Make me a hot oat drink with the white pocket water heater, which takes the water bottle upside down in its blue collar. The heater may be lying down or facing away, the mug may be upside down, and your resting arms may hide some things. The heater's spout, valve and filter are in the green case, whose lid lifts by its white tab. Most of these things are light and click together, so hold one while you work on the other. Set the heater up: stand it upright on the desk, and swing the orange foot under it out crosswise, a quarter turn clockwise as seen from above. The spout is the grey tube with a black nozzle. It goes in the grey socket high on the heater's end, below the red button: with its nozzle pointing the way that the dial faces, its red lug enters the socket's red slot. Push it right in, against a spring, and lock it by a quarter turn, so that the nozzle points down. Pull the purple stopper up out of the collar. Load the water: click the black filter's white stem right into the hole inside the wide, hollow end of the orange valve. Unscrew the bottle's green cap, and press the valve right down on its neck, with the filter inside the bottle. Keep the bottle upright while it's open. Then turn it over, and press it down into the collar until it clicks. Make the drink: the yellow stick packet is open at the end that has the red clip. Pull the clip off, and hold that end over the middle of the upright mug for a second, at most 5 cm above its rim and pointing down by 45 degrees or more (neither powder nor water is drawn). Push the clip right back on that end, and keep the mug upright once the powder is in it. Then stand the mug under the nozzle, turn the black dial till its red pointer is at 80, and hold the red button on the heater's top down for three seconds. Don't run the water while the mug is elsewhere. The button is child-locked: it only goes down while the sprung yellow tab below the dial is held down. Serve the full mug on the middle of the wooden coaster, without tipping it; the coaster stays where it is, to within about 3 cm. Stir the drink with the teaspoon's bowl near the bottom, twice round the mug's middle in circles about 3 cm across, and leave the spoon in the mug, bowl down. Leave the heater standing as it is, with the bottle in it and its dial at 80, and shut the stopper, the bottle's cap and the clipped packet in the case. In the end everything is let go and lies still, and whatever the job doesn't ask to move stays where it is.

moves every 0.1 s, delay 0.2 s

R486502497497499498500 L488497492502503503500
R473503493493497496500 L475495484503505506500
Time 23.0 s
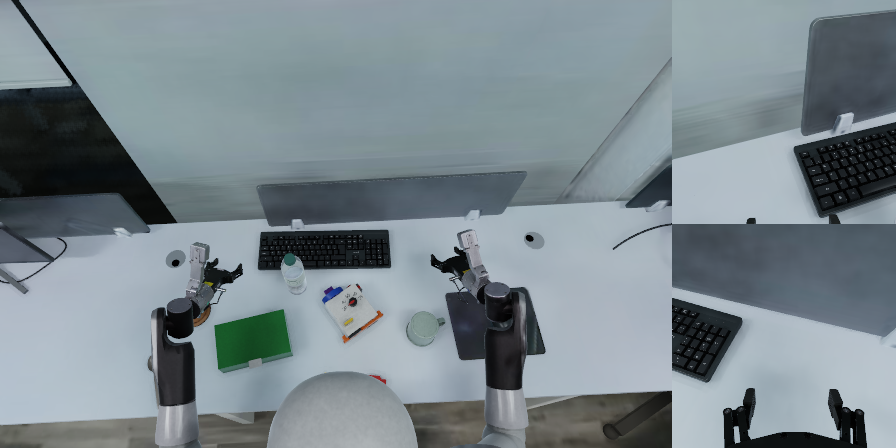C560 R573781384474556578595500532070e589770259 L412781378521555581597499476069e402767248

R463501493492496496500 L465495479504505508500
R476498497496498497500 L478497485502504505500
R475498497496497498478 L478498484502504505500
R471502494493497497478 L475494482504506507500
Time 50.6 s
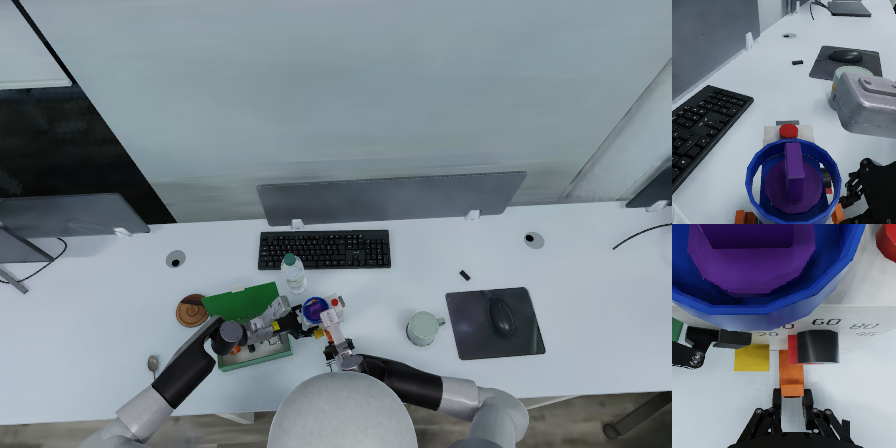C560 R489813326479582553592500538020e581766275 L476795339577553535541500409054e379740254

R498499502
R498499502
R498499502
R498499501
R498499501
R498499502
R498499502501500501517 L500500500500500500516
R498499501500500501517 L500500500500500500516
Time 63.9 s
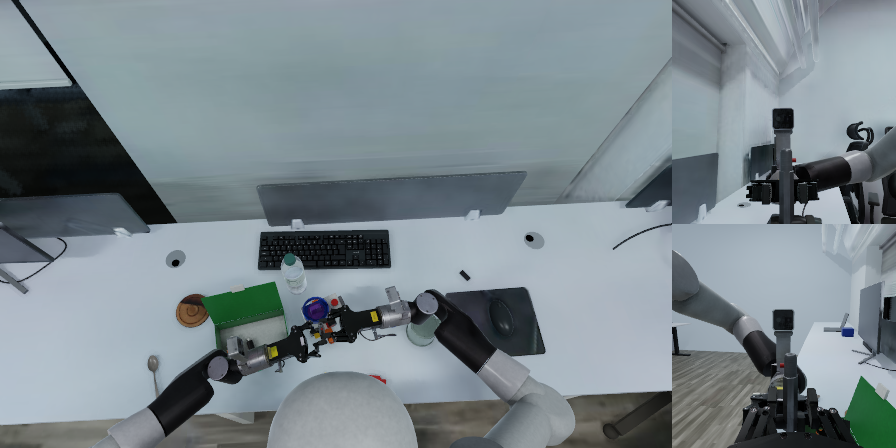C560 R483743317405479476475502597028e601750276 L486751315593473525525496403025e376737246

R499500500500500500483
R499500500500500500487
R500501500500500500487
R500501500500500500487
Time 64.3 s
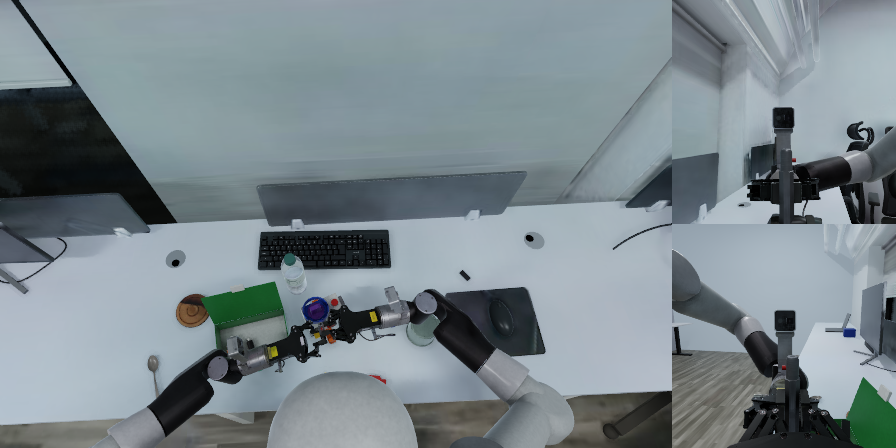C560 R483743317405479476475502597013e601750276 L486751315593473525525496403025e376737246

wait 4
L500500500500500500516
L500500500500500500516
L500500500500500500514
L500500500
hold
hold
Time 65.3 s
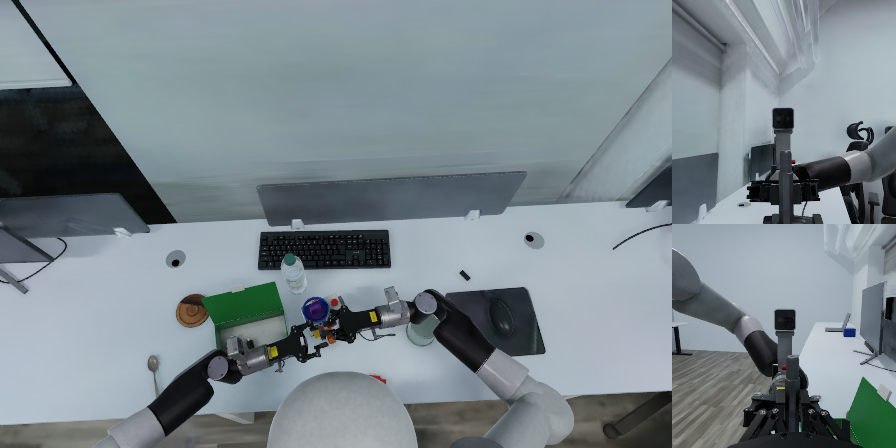C560 R483744317405479476475502597013e601750276 L486751315593473525525496403039e375737245

hold
L486504496
L472508493
L473512495
L473514497498498507530
L469516497496498511530
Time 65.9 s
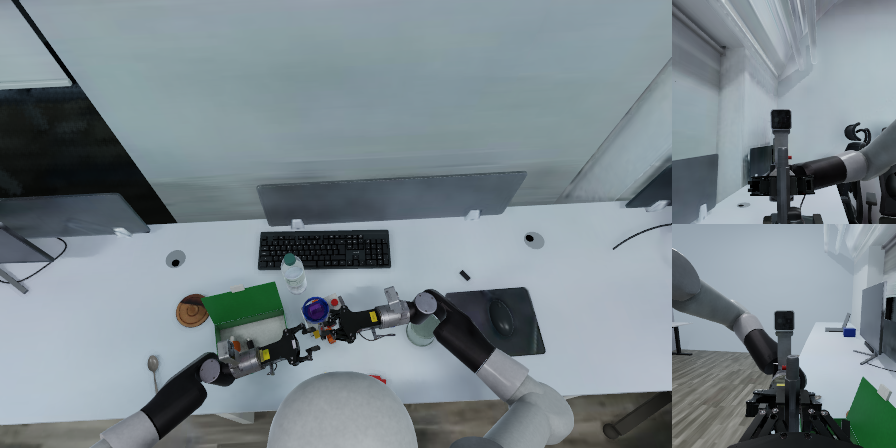C560 R483744317405479476475502597013e601750276 L479752313593473525525497403039e373733243

L470514498496498510521
R511504497502499493490 L474518503496498512505
R523509493505499487490 L475524507495497516500
R521506497505500490490 L482515507497497512500
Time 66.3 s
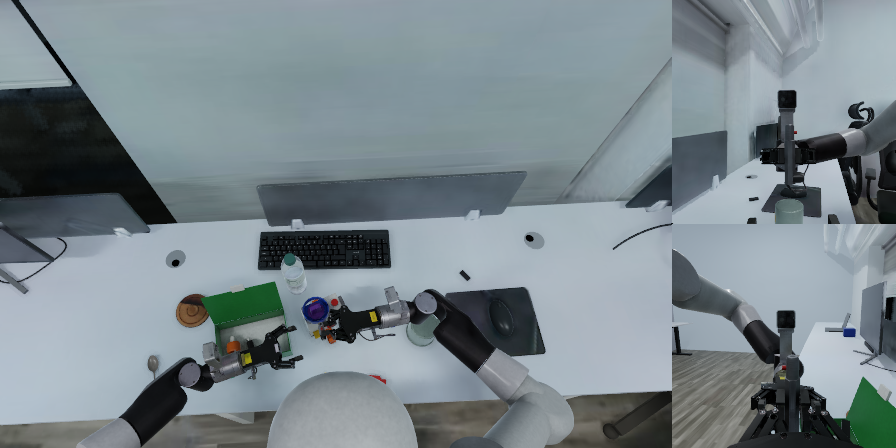C560 R485745316404485475474502597013e603748275 L467760313596492529528496404069e370723238

R519505497504499490490 L486516511497498511500
R521508495505498488490 L487524515496498513500
R521507497505499489490 L487523517497497511500
R521508500505500489490 L492523518497497511500
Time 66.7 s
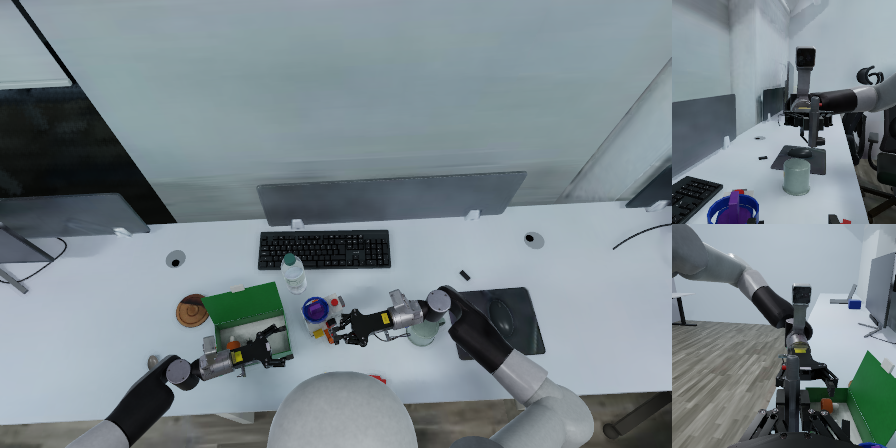C560 R493748314404501473473501596013e609741273 L461769318594511531532496405069e369720238

R523510501505499487490 L496527521496497513500
R521509501505499488490 L498521520497498511500
R522511504506499488490 L504520521497498512500
R525516507506499485490 L509523524496497516500
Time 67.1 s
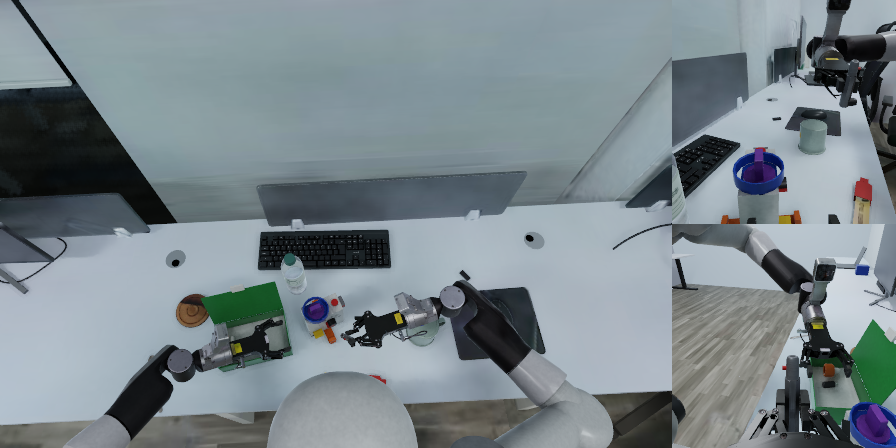C560 R501753314406519472471499596013e613735271 L459780325590529534536497407069e370723240

R518511507504500489490 L509512517497498510500
R518513510504499489490 L515507516497499510500
R523521513505498486490 L518513519496497515500
R517513513504500490490e502487505 L518504514499499509500
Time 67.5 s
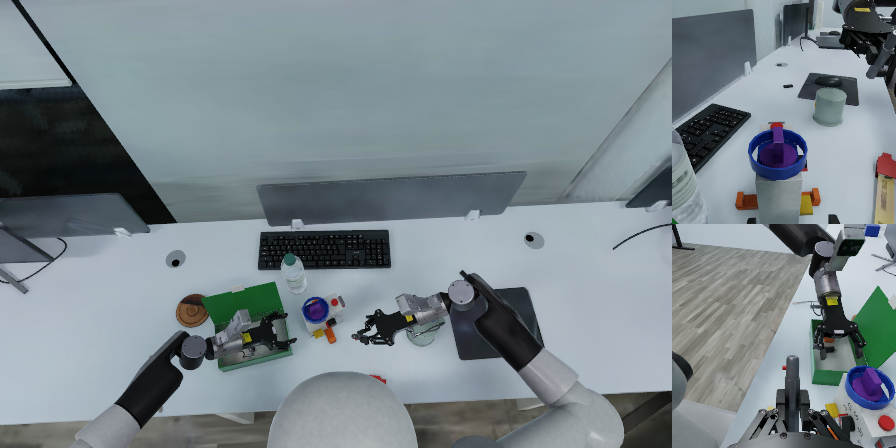C560 R508758316411535471469499595013e615731271 L461787331582546534540498408069e371727245

R514513514505499490490e500487508 L510498505e504509505
R519520519507499485490
R513512515504499490490
R509511516504499490490
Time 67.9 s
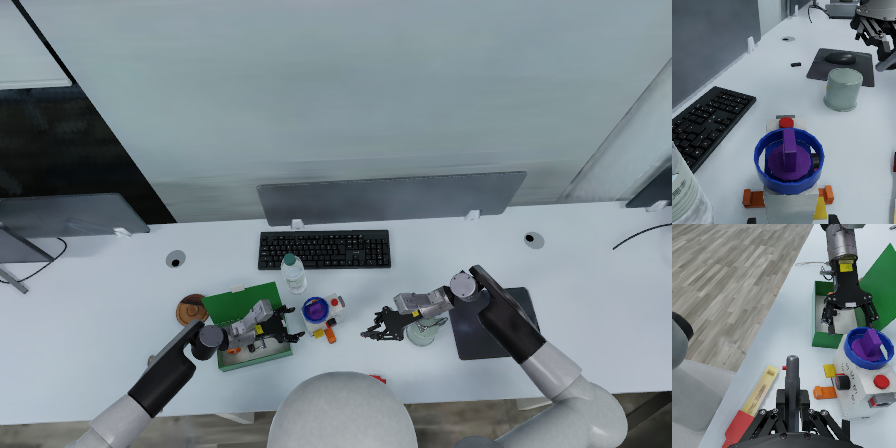C560 R516767322420554474467498594013e614728275 L466788335578553535541501409069e373730248

R512520522505499486490
R507512517504499491490
R504512518504499490490e492488517
R507519525505498485490e487484522
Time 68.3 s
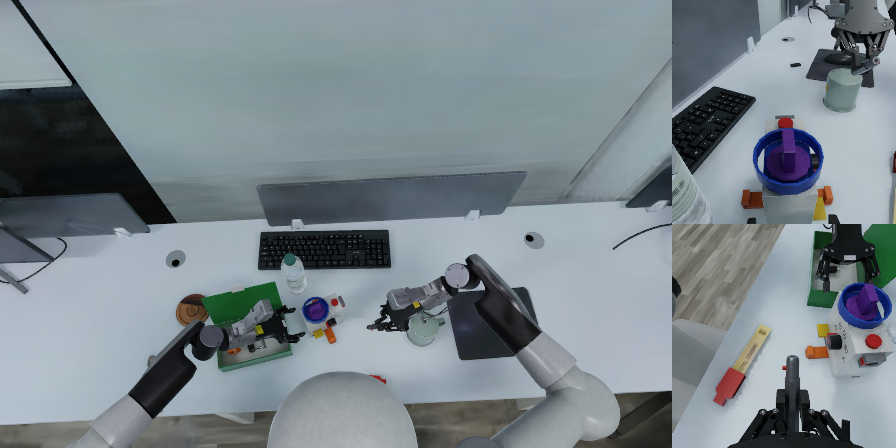C560 R519772328428565476466498594013e612726279 L466788335578553535540500409069e373730248

R505511520505499489490
R500509520505499490490
R500516526506498486490
R494515529506498483490e473483530
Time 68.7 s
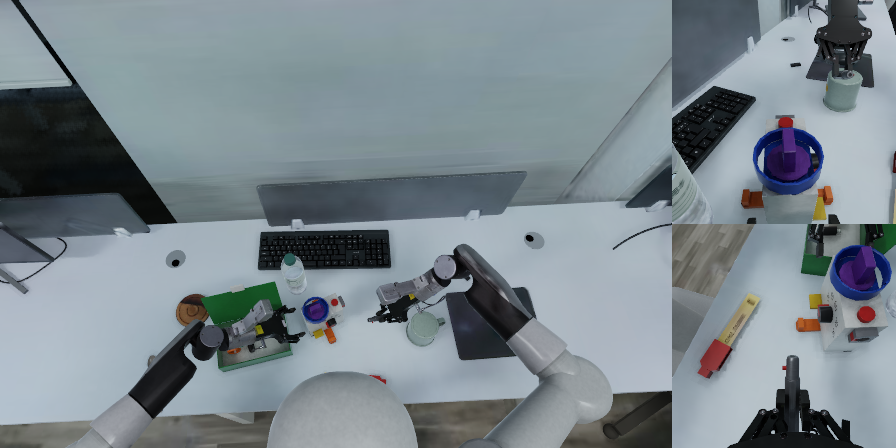C560 R522779336441578479464498593013e606722287 L466788335578553535540500409069e373730248

R491513530506498483490e470478531
R489509531508497482490
R488507527507498484490
R489503516504498490490
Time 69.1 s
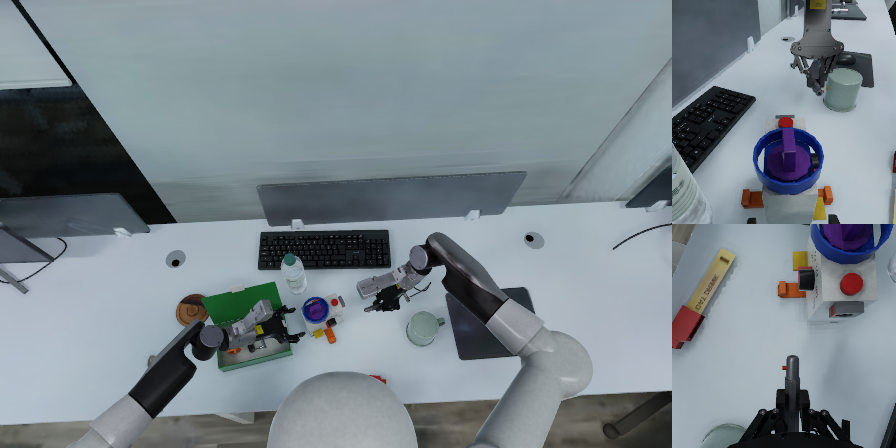C560 R519786348463592485462499592013e597718296 L466788335578553535540500409069e373730248

R491503513503499492490e478481514
R493504514503499492490e477478513
R494502515504499492490
R496500510503500495490
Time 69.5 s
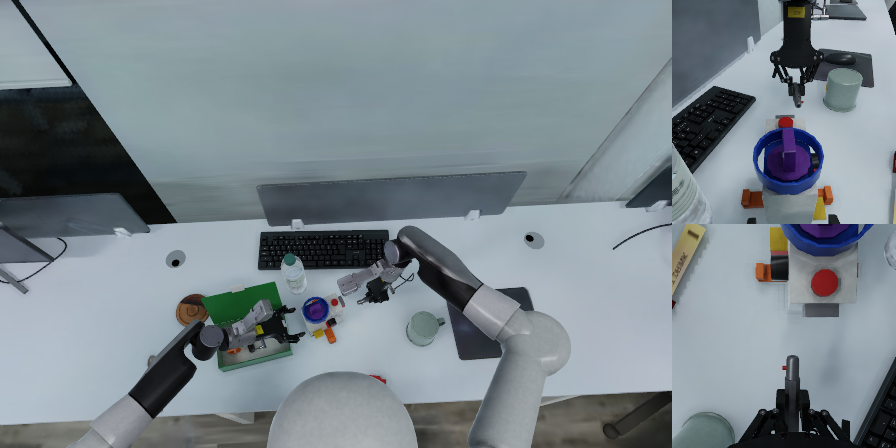C560 R515788353476596489460500591013e587713303 L466788335578553535540500409069e373730248

R495500503501500497490
R495500500e492485503
R494500499e492483503
R496498502
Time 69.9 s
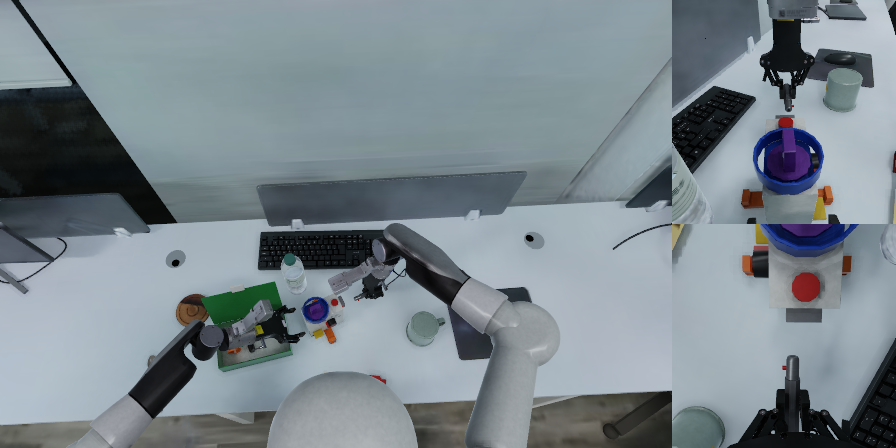C560 R512789354479597490460501591013e581709306 L466788335578553535540500409069e373730248

R494498500501500499490
R494499500
R497499500e495491501
Re496491501
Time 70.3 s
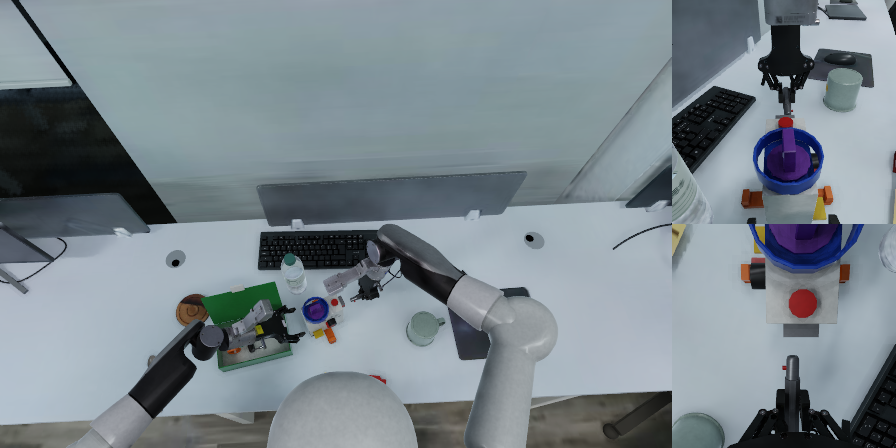C560 R510788354480598491460501591013e579705307 L466788335578553535540500409069e373730248

R502499502
hold
hold
hold
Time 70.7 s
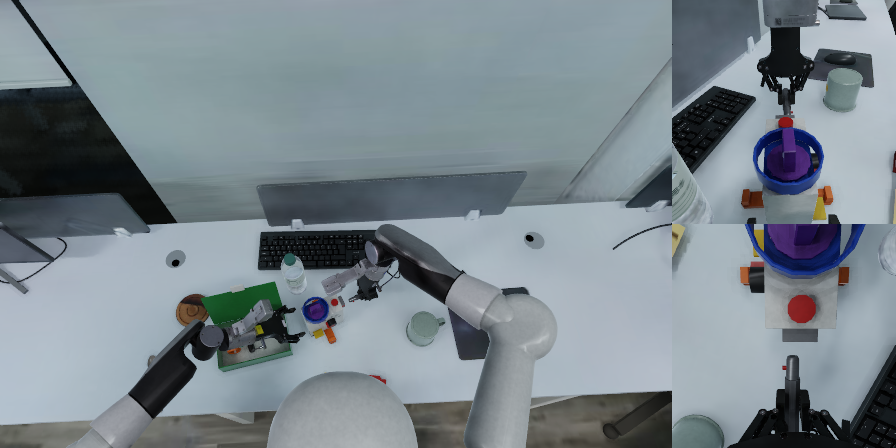C560 R510788354481598491460500591013e578704307 L466788335578553535541500409069e374732249

L506504503
L512509506
L510506504
L509505504
L509506506
L510506505
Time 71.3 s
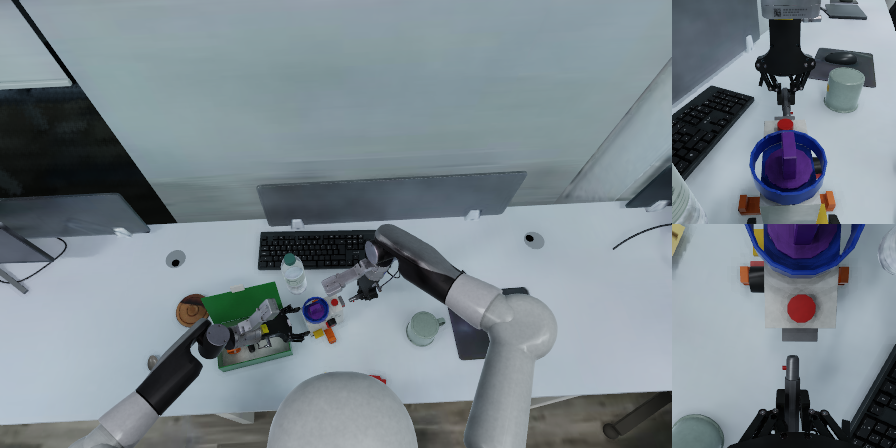C560 R510788355481598491460500591013e578704307 L470791336578553535541500409069e375734251

L506503503
L505503503
L505504503
L506504503
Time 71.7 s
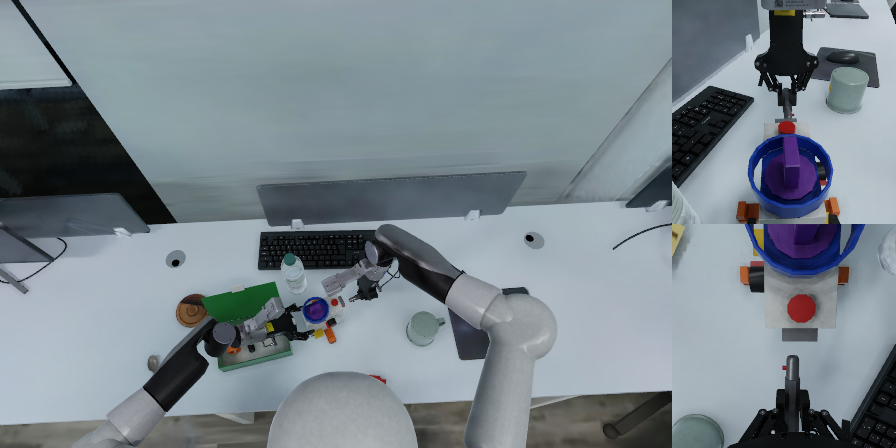C560 R510788355481598491460500591013e578704307 L473793338578553534540500409069e377737253

L506503504
L506503504500499500500
L504503503
L502502501500500500460
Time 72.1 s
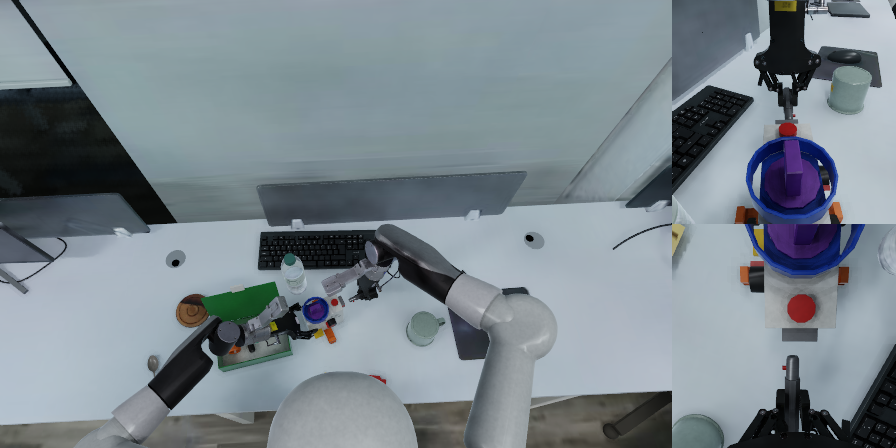C560 R510788355481598491460500591013e578704307 L475794339577553535541500409069e378738254

L500501500500500500460
L500500499500500500460
L500500500500500500460
L500500500500500500460
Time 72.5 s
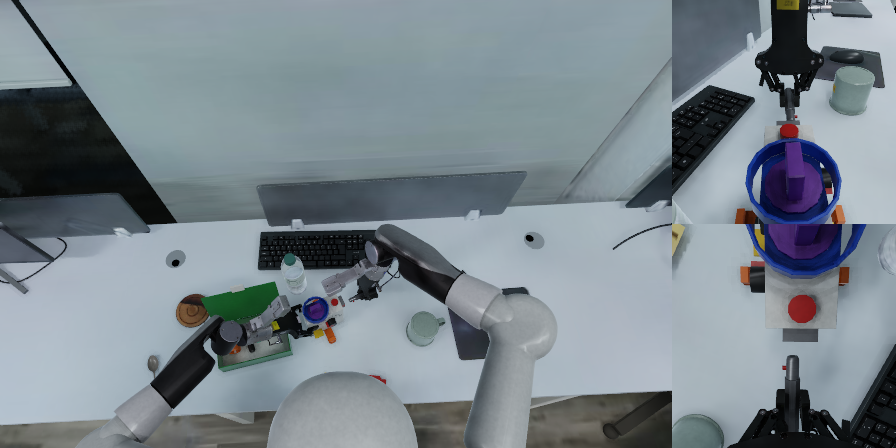C560 R510788355481598491460500591013e578704307 L475794339577553535541500409054e379739255

L500500500500500500460
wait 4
R498499502
R496498504
R497498503
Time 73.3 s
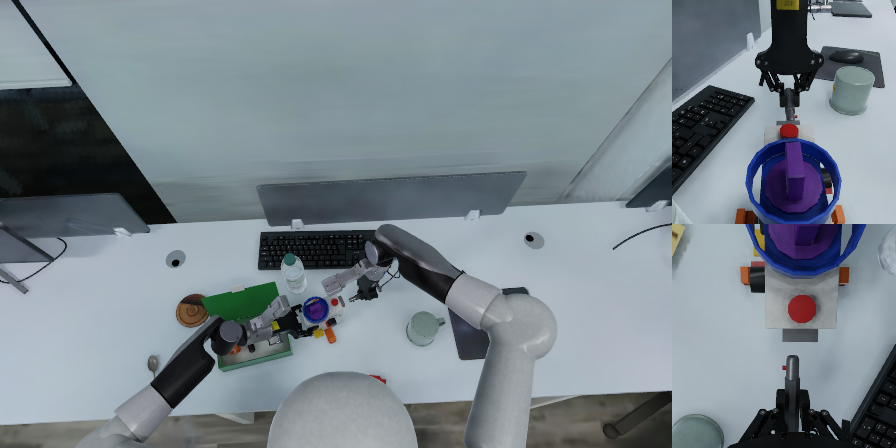C560 R509788355481598491459500591013e578704307 L475794339577553535541500409054e379739255

R499499501e496494501
R497499499e495492501
R495499499
R492499497
